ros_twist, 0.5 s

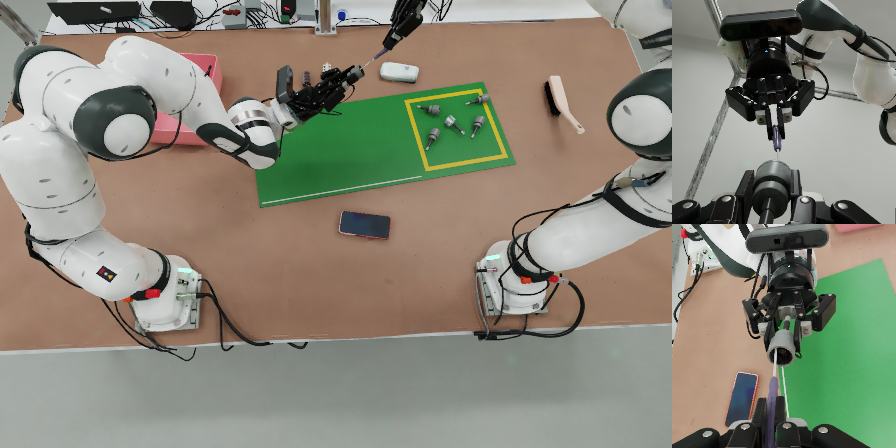R 447 -129 438, -33 47 -81, 93 3 -36, 10. L 424 -46 365, 13 -83 54, -97 0 23, 30. Camera -174 26 1018, 31 -2 -95, -4 -100 1

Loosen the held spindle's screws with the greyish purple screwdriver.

right_twist: {linear: {x: 0.000, y: 0.002, z: -0.001}, angular: {x: 0.00, y: 0.00, z: 0.00}}
right_gripper: {position: 0.000}
left_twist: {linear: {x: 0.000, y: 0.000, z: 0.000}, angular: {x: 0.00, y: 0.00, z: 0.00}}
left_gripper: {position: 0.000}
